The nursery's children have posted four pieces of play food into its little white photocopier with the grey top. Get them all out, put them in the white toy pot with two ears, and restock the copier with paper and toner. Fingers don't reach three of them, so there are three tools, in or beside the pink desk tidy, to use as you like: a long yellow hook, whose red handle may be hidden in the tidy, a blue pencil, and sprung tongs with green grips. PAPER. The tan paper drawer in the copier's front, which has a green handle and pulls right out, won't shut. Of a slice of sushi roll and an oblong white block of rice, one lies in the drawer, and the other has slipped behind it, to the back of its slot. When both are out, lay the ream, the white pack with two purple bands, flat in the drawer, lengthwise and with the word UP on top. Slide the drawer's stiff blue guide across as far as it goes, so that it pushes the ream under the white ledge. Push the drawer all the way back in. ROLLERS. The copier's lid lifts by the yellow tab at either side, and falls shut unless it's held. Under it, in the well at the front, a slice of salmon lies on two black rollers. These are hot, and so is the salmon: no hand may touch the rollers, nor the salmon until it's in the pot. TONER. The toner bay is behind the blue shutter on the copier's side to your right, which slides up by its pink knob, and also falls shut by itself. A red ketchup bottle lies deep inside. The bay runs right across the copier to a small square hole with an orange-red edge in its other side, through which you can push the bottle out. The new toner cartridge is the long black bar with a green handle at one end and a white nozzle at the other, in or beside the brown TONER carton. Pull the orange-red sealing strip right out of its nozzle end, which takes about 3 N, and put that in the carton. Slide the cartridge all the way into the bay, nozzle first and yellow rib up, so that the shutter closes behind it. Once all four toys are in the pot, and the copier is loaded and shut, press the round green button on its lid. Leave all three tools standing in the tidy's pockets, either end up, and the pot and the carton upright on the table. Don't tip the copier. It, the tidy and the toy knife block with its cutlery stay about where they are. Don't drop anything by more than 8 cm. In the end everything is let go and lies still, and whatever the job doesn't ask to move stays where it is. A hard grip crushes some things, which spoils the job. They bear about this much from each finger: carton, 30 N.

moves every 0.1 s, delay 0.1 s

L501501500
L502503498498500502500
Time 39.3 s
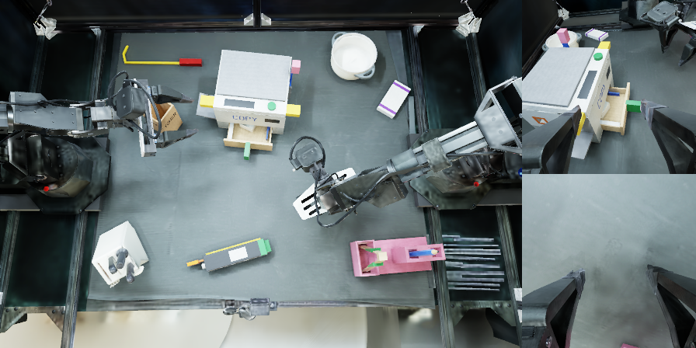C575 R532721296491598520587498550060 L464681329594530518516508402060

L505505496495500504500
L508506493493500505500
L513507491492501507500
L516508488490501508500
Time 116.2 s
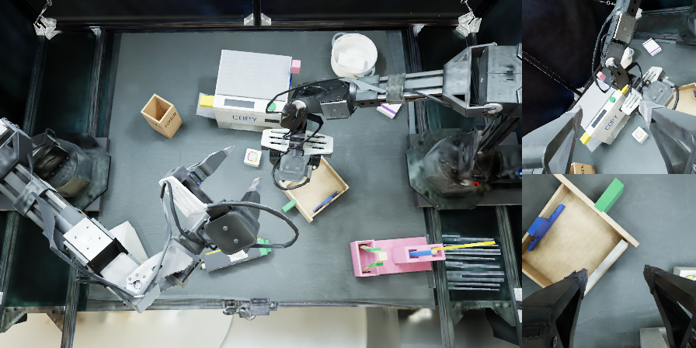C575 R513712307500593462402507516055 L493635290555533577561548437058

R467500519508502503500
R463501520508502502500
R471498516507502503500
R476496514506502503500
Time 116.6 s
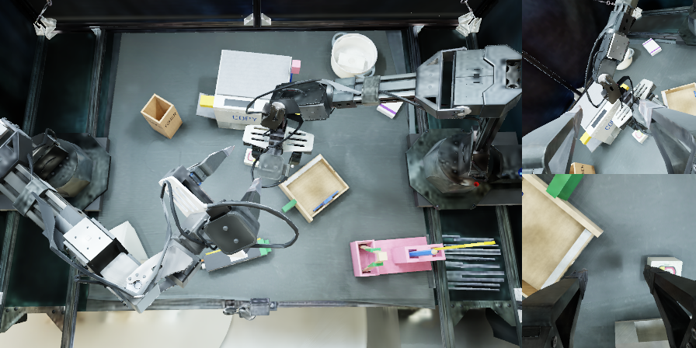C575 R503716312500595469402507519055 L493635290555533577561548437058

R477495513506501503500
R477494512505501503500
R480492511505501503500
R483492510504501503500
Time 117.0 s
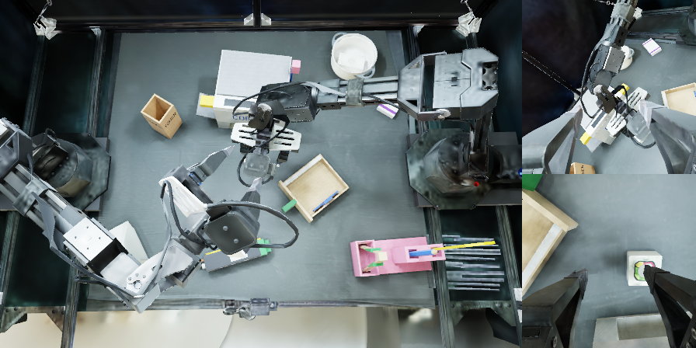C575 R497718315500597474402506521055 L493635290555533577561548437058

R485490508504501503500
R487490507503501503500
R487488506503501504500
R488489506502501504500
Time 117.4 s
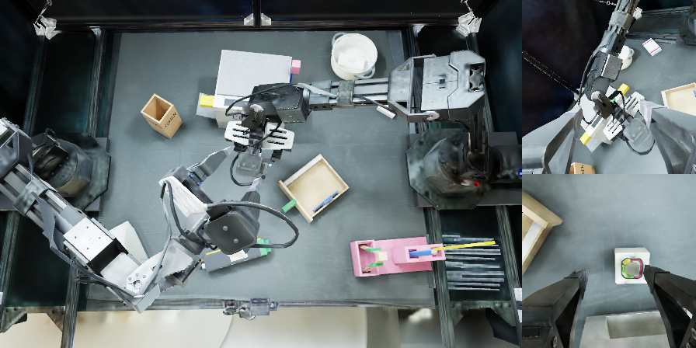C575 R494720317501597477403506522055 L493635290555533577561548437058

R489488505502501504500
R489488505503500503500
R490487506503500503500
R491487505502500504500
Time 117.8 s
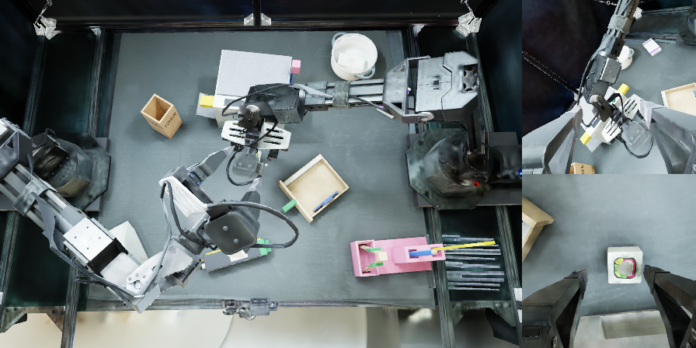C575 R492720318501598478403506523055 L493635290555533577561548437058

R493486504502501504500
R493487504502501504500
R493486503501500504500
R494486503501500504500
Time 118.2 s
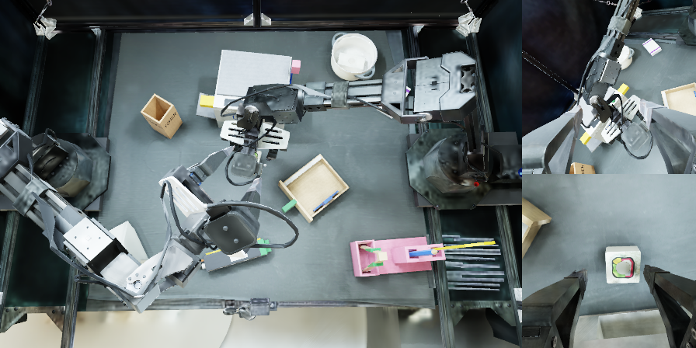C575 R491720318501598479403506523055 L493635290555533577561548437058

R495488503501500503500
R496489502
R496490502
R498493501
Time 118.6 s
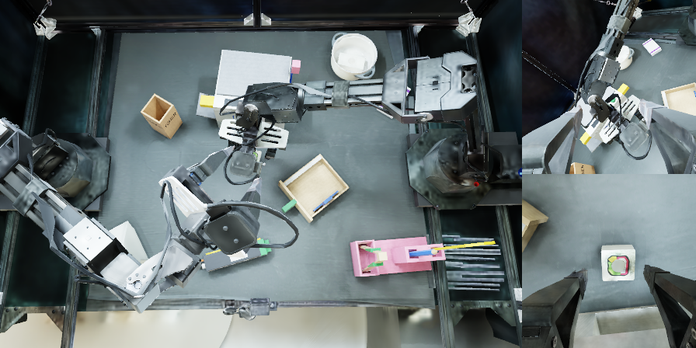C575 R490719318499598479403504523055 L493635290555533577561548437058

R499496501
R500498500
hold
hold
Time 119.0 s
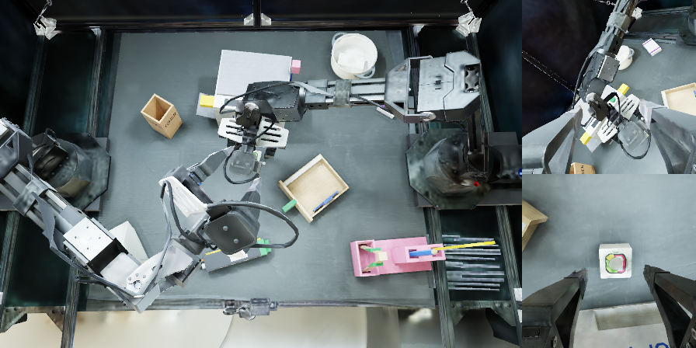C575 R490717318498598479403503523055 L493635290555533577561548437058

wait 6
R499508500
R499514501
R499517500
R503522499
R504524499
R505523498
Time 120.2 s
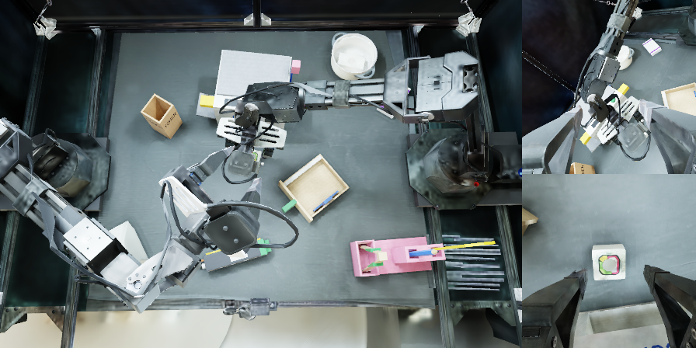C575 R488719319495598480403500523055 L493635290555533577561548437058

R506520498
R506518498
R506518499499500497500
R506519498499500497500
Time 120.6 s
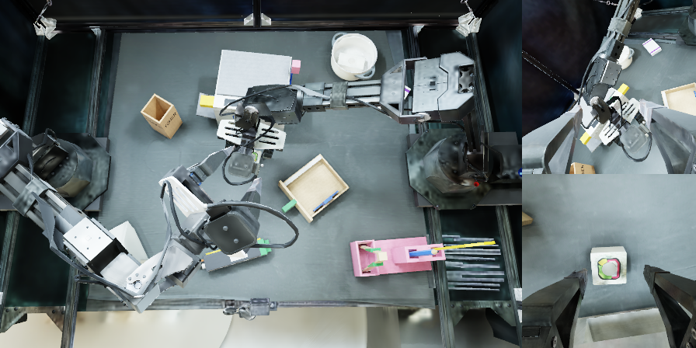C575 R488721319495598480403500523055 L493635290555533577561548437058

R506519498499499497500
R506520498499499497500
R506518498499500497500
R506516498499500497500
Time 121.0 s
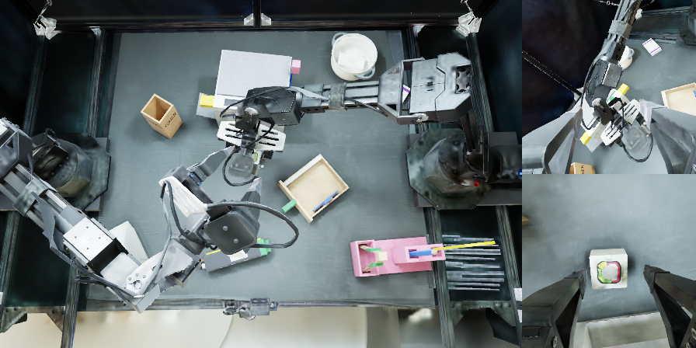C575 R488723319495598480403500523055 L493635290555533577561548437058

R506514498499500497500
R507513498499500496500
R506513498499500497500
R506513498500499497500
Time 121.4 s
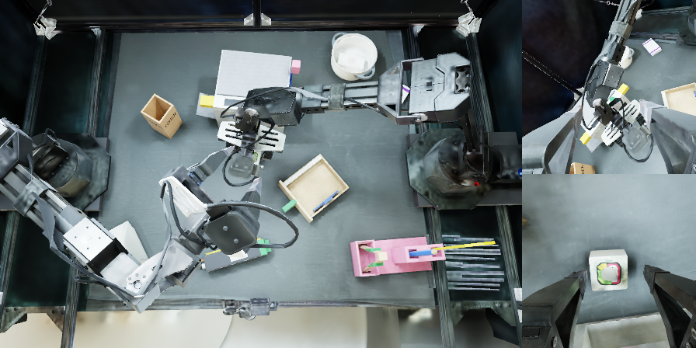C575 R488724319495598480403500523055 L493635290555533577561548437058

R505510499
R502505499
R502503499
hold
